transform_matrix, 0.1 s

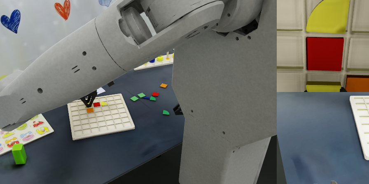R 190 -5 118, 38 86 -33, 91 -41 -1, 10. L 518 141 25, 0 -1 -100, -92 39 0, 22. Camera -370 612 779, 63 -51 -58, -63 -78 0
right matrix: 0.145 0.913 0.382 0.190 0.302 -0.408 0.862 -0.005 0.942 -0.010 -0.335 0.118; gripper: 0.010
left matrix: -0.386 -0.923 0.002 0.518 -0.923 0.386 -0.007 0.141 0.005 -0.005 -1.000 0.025; gripper: 0.022

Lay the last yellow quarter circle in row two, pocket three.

right matrix: 0.144 0.913 0.381 0.190 0.302 -0.407 0.862 -0.005 0.942 -0.009 -0.335 0.118
left matrix: -0.383 -0.924 0.005 0.516 -0.924 0.383 -0.006 0.140 0.004 -0.007 -1.000 0.025; gripper: 0.019
